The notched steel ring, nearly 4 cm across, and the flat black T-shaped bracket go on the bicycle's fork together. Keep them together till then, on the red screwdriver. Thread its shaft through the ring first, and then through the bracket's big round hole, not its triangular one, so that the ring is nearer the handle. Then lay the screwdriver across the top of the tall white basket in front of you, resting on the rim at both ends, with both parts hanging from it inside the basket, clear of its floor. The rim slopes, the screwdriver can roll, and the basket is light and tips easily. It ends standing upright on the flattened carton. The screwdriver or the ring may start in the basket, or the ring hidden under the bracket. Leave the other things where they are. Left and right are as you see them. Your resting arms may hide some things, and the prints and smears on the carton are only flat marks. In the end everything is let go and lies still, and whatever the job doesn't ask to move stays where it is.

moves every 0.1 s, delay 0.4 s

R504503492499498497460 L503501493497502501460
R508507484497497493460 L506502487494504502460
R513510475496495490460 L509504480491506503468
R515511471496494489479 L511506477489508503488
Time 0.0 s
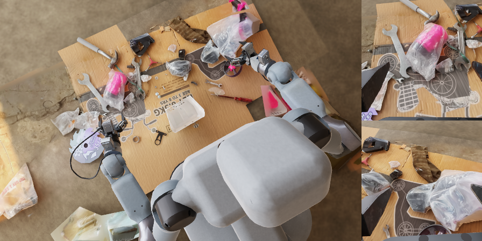C585 R569801367444558559573501568102e657735247 L421803286480559579597500525102e486743152

R514511474496494490491 L510506479491507503500
R513511473495494491500e518476508 L510507480491507503500
R514513471495493490500e519473511 L512512478490508502500e480478486
R513513472495494490500 L511510481491507502500e480480489
R512514471495494491500 L511513480490507502500
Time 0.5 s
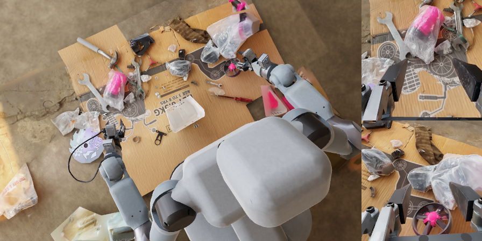C585 R574806357449569552568495573052e662728247 L425806278484568571598506516060e481737147

R513515470495493490500 L512516480490509501500
R512515472495493491500e513477518 L510514483492508501500
R511515473494493492500e512476523 L509518482491508501500
R513518470494492490500 L511521480490509501500
R512517472494493491500 L508519483491508501500
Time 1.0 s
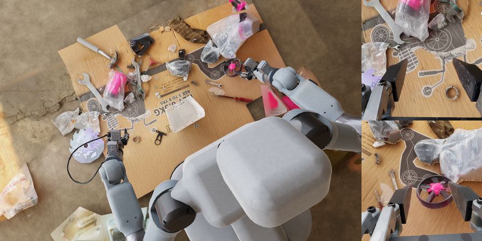C585 R581812344457581541558490581051e670718250 L429812268490579561599512502060e473729142

R511517473494492492500 L509521484491508500500e476488505
R513519473494491491500e505484528 L508523485490509500500e473488508
R512518476494493492500e503485529 L506520486491508501500
R511520477494493492500 L507521488492508500500
R511524476493492492500 L508525489491510500500
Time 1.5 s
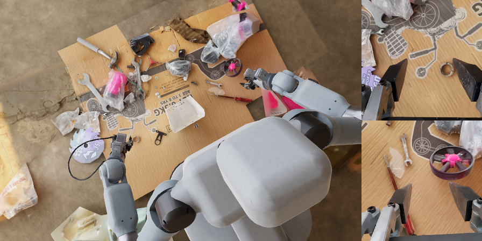C585 R588820330467590527546490588051e674709259 L434821259496587549598513485060e464723142

R509521479494493493500e496500523 L504523490492508500500
R508520485495494494500e494503523 L504521494493507499500
R506521487495493494500 L503520495493507499500
R505519489495494495500 L501517497494506500500
R502515492496496496500 L500513497495505500500
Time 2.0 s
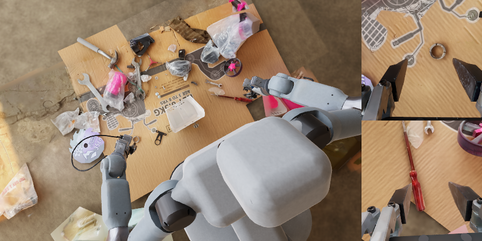C585 R593831317477597512532495595051e674706270 L438832253502594535594509468060e454721148

R503512494497497497500 L501510498496504500500
R503510498498497497500 L499509499497503500500
R502509498498498498500 L500508499498503500500
R502507500499498498500 L500507499498502500500
R502507498498498498500 L501506499498502499500
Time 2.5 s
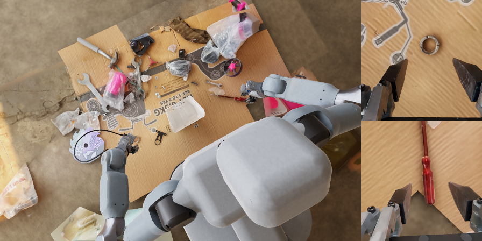C585 R595839311485599502523501597051e671709279 L440840251507597524590504457060e448723155

R501507499498498498500 L500506500498502499500
R502508500499498498500 L500506500498502500500
R502505501 L501504501
R501502500 L501502500
hold
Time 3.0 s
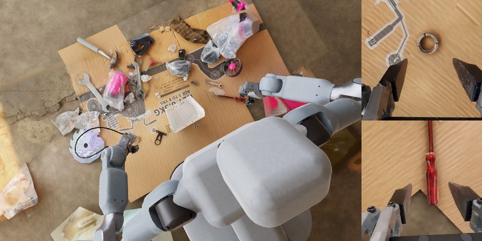C585 R595844310488599498519504598051e669710285 L440844250508598520588502453060e447725158

hold
hold
hold
L501502503
L503503506
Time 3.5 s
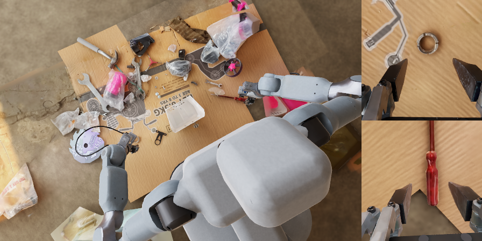C585 R596845310489599498518504598051e668710288 L440845251508598519588502452060e446726159

L504509507
L503513506
L502513505
L501511504
L500508503
L501507502
L500507502
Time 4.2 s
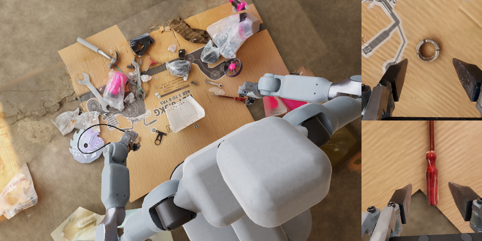C585 R596845310490599498518504598051e668710288 L442849253509598518587501452060e447729162

L501507502
L500507502
L500505501
L500503500
Le504503500
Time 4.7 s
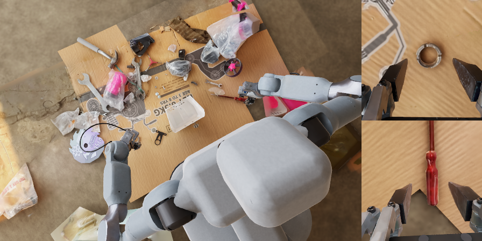C585 R596845310490599498518504598051e668710288 L442853255509598518587501452060e449732164

hold
hold
hold
L501503500
L501506501
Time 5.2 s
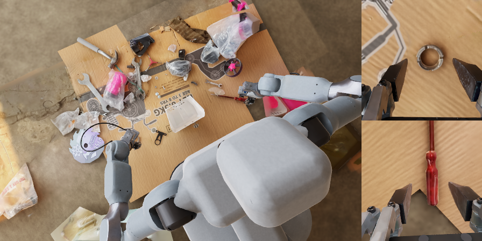C585 R596845310490599498518504598051e668710288 L442855255508598518587502451060e450734165

L501505502
L500503502
L499502501
L500502501
L500502501
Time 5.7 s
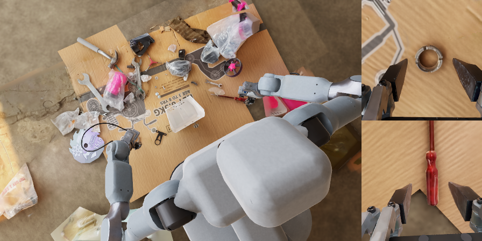C585 R596845310490599498518504598051e668710288 L443856255509598518588501452060e450735165

L500502502
L499502502
L499502502
L500502501
L500502501e506505500
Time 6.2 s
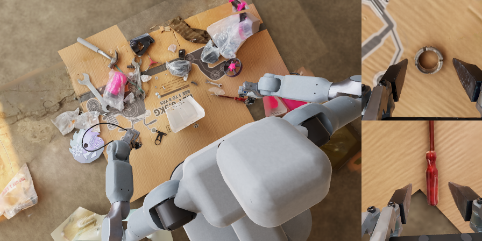C585 R596845310490599498518504598051e668710288 L443857255509598518588501452060e451735166

L500502501e507506500
L501502500
L500502500
L500502500
L500502500
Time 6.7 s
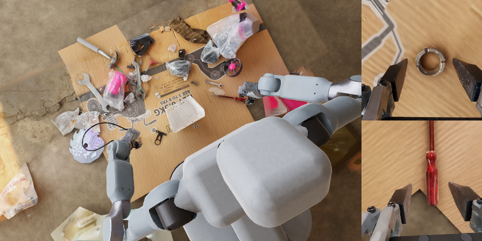C585 R596845310490599498518504598051e668710288 L443858256508598518587502451060e452737166

L500500500
hold
hold
hold
R501509501
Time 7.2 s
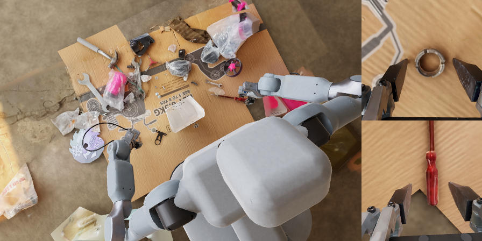C585 R596845310490599498518504598051e667711288 L443859256509598519587502451060e453737166

R502518503
R501522502
R501522502
R500522501e491512505
R499522500e490512506
R499516501
R499511500
R499507500
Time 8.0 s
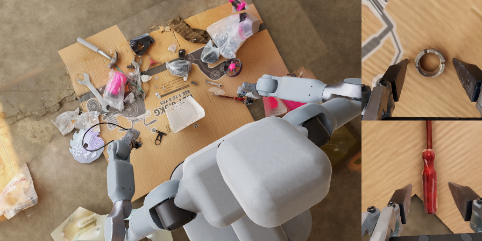C585 R597854311490599498518504598051e665716287 L443859256509598519587502452060e453737166

R498505499 Le506504499
R498502499499500500460 L500500500500500500460e506504499
R498500500499500500460e499499505 L501500501500500500460
R499500500500500500461 L502501499500500499467
R500500500501499500477 L502501499500500499479
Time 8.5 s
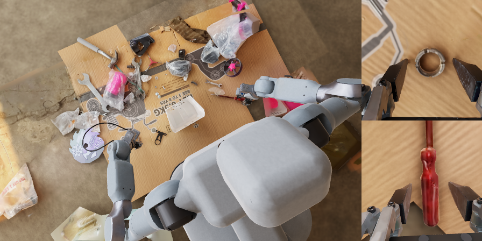C585 R597861311490599498518504598051e662720288 L443859256508598518587502451060e453737166

R500500500500500501477 L502501499500500500479
R500500500500500501477 L501501498500500500479
R501494500 L501493499
R500489500 L501485499
R499480500 L501470505501502496490
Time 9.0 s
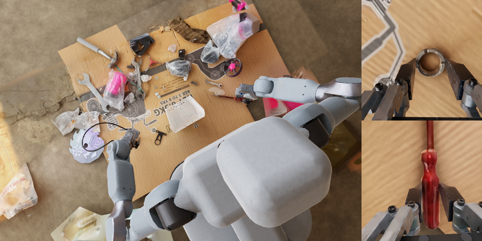C585 R596861311490599497518505598024e661720289 L442858256508598519588502452038e454738166

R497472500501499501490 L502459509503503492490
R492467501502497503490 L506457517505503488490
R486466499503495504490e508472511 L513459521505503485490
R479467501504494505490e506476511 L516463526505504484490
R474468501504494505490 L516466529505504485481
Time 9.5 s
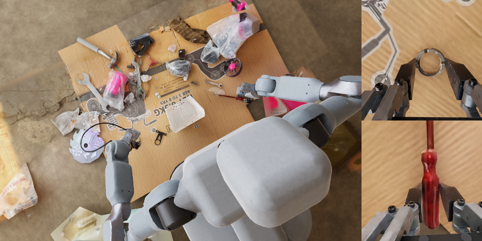C585 R597855311490599497518504598024e664716290 L445851255514597518587496451038e452735164

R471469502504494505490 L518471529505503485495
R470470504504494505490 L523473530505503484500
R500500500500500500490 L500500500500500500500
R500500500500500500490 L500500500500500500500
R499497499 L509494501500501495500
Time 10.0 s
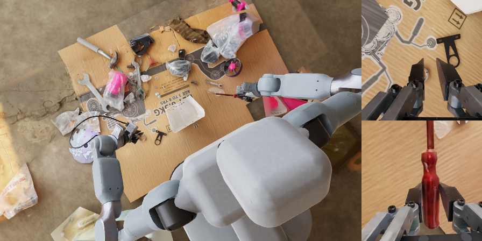C585 R589839312484599502509499600024e667705293 L456832266544587523579475444016e446732167

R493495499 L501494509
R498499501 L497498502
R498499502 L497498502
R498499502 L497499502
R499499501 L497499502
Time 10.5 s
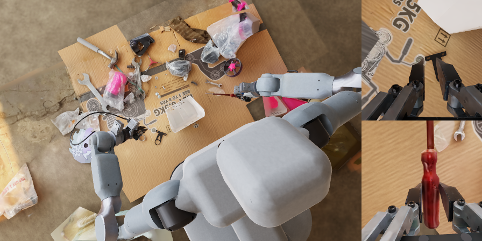C585 R585835312482598503506498600024e667703294 L461828269553582524575468443016e446734171

L498499502
L499499501
hold
hold
hold
hold
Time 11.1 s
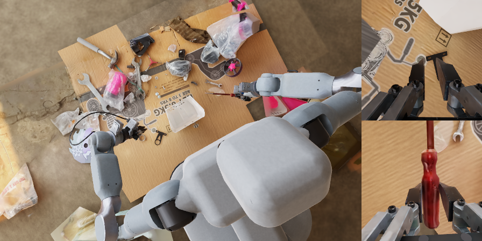C585 R585835312482598504506497600024e667703294 L461828269552582524576468443016e446734171

R491493501501499501490 L498503497500501502540
R482486503503497503490 L495506494501501504540
R474479505504496504490 L493510490501502506531
R472477507504496504490 L491512487500502507513
R475480506504496504490 L492510489500501506500
R475480505504496504490 L492512488500502507500
R472479504505495504490 L490515487500502508500
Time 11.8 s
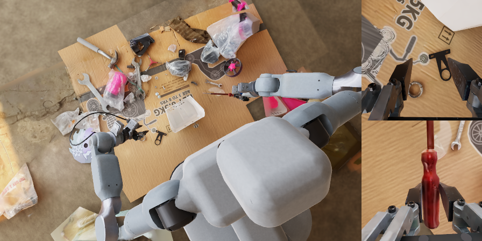C585 R580831313479598505504495600024e667703294 L459830268549583525576472441051e446734170

R479485504504497503490 L494511490500502505500
R480486502503497502490e490492521 L495512489500502505500
R476483503504495502490e486489529 L490517488500502508500
R480486504503496502490 L495513489499502506500
R481487503503496502490 L498512492499502505500
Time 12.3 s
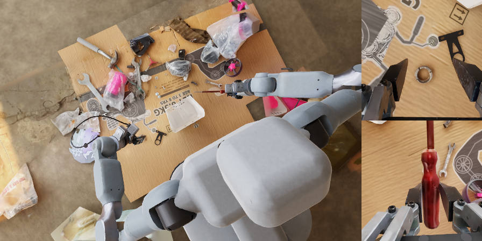C585 R567821315472595511497488599024e666703297 L454836263539589524577482439059e447732166

R479487504504496502490 L495514494500502506500
R478486503504496502490 L497514492500501505500
R482489502503497502490 L499515493499501505500
R486491501502497501490 L499514495499501505500
R488493501502498501490 L501512497500501503500
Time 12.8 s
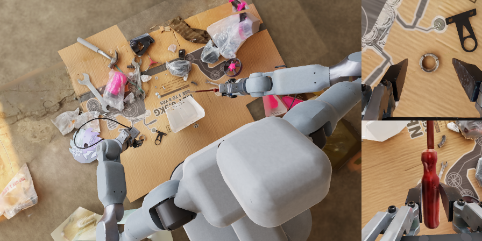C585 R558814317467593515492482598024e661699307 L451843260529593523577492436059e448731164

R490494502502498501490 L499510497500501503500
R492496500 L499509496
R495497500 L501506497499500501500
R495497501501498501490 L500506498499500502500
R495498501 L500507500500501503500
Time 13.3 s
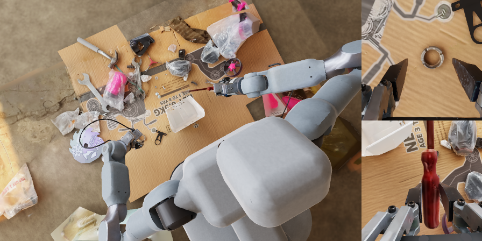C585 R550810318464592517488477597024e656696314 L450849258522595523575498434059e449733164

R495498500 L500508501500501503500
R495498500501499500490 L500507500
R497498501 L500503500
hold
hold
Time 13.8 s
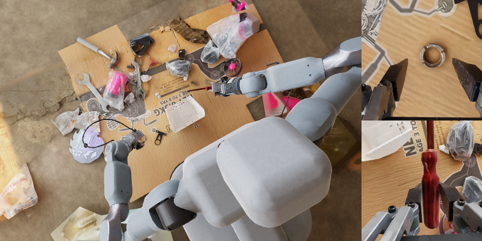C585 R547808318463591518487476596024e654695316 L450852257518596522575501433059e450734164

hold
L500503500
L501506500
L502505500
L502505500
L502506500
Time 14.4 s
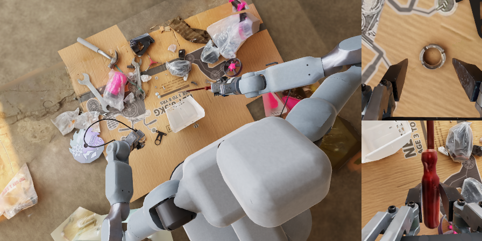C585 R547808318463591518486475596024e654695317 L450854257518596522575502433059e451735165

L502505500
L501505500
L500507500
L501506500
L501503499
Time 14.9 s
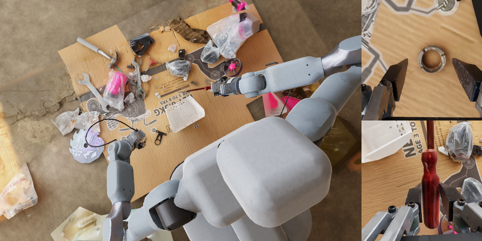C585 R547808318463591518486475596024e654695317 L451856257518596522575502433059e452736166

L500502500
L500502500
L500503500
L500503500
L500503500
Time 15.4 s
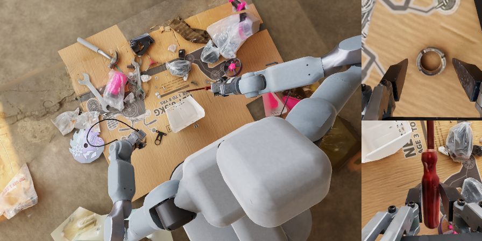C585 R547808318463591518486475596024e654695317 L451858257518596522575501433059e452737166

L500500500
L500500500
hold
hold
L500500500500500500460
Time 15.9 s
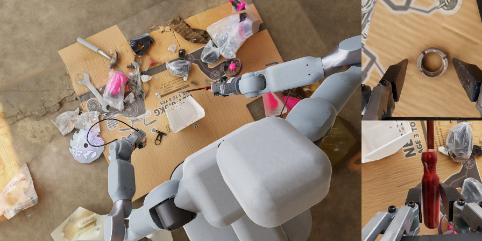C585 R547808318463591518486475596024e654695317 L451859258518596522575502433060e453737167

L500500500500500500460
L500501499500500500467
L499501498500500500479
L499501499500500500479
L499501498500500500479
L499493498
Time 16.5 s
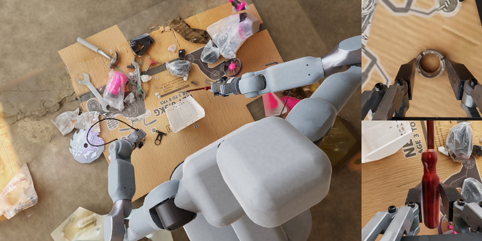C585 R547808318463591518486475596024e654695317 L451859258518596522575501433038e452737167

L499485498
L502472502501500496490
L505464506503500492490
Re496495506 L501473506503500494490
Re495494507 L506476509503500491490
L514472512503500486490
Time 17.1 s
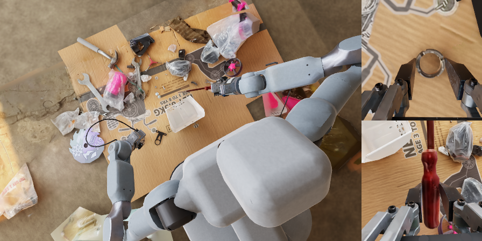C585 R547808318463591518486475596024e653695317 L451855258519596522575500434038e451736165

L505476512503500490490
L505478515503500490490
L514476517503500486490
Re494493508 L509481517503500490490
Re493492509 L511483517503500490490
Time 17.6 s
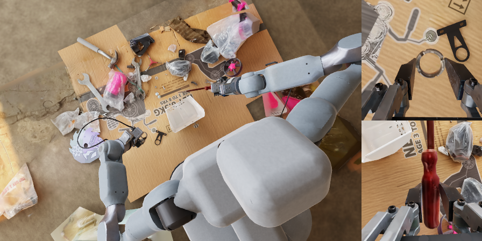C585 R547808318463591518486475596024e652694318 L456841262536589527574490434038e448732164

L518479521503500486490
L513483518503499489490
L513485519503499489490
L519482520503500485490
Re493492508 L515485519503500488490
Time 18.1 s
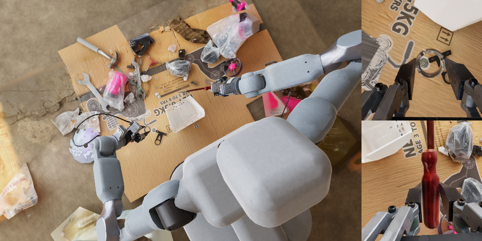C585 R546808318463591518486475596024e651692320 L464830269555578530570477433038e448734169

Re492491509 L514487518502500489490e494504518
L520484521502501486490e493504522
L515489516502502490490
L516489518502501489490
Re492492508 L521485521502501485490
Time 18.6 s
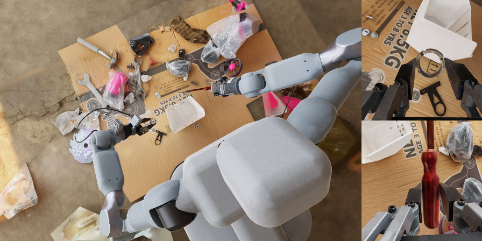C585 R546808318463591518486475596024e650691322 L472822279570562534564465432038e449740176

Re491491509 L517488519502500488490e495503521
L516489518501500489490e492500521
L519488516501502487490
L518488516502502489490
Re491492508 L514490513501501491490
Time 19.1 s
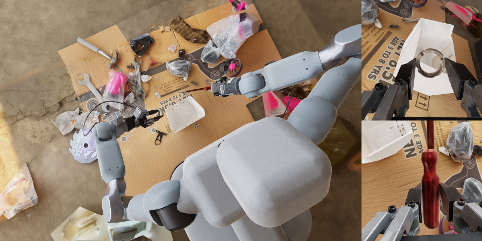C585 R546808318463591518486475596024e648689323 L483815289584543534553454429038e449744187

Re490490510 L511487511501501490490e495498517
L513488511502501491490e492496516
L509494506501502495490
L506494504500501495490
Re490491509 L506492505501500495490
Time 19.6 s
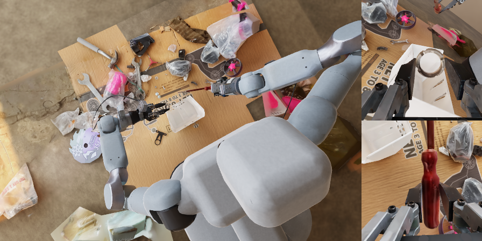C585 R546808318463591518486475596024e646687325 L491808297591524534541445427038e450747197

Re488490510 L505493503501500496490e493495506
L504493503501500496490e490493506
L503497500500501498490
L503495501500501498490
Re488490509 L503494502500501497490
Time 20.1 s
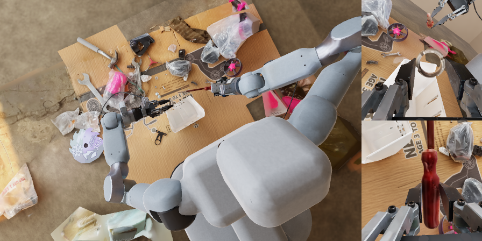C585 R546808318463591518486475596024e644685327 L496804300594514533534442426038e449746203

Re488491509 L502495502e495496505
L500498501e494495502
L498500498
L498499500
L498499500
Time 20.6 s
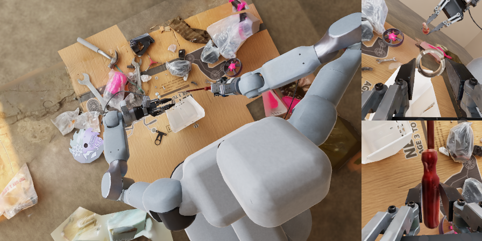C585 R546808318463591518486475596024e642683329 L498802301594509532531441425038e447745205

hold
hold
hold
hold
hold
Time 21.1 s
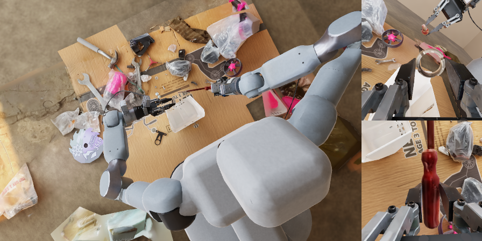C585 R547808318463591518486475596024e641682330 L498802301594509532530441425038e446744206

L501496505
L502492509
L504486517501500499490
Re490493507 L507482522e493494516
Re488491508 L514485522501501499490e494495516
L518491515
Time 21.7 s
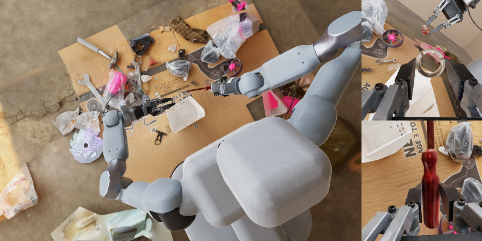C585 R547808318463591518486475596024e640682330 L498801302594509532531441426038e445744206

L526498512
L533502509
Re487491508 L537506506
Re484489509 L539508505e509506508
L527504503e504502507
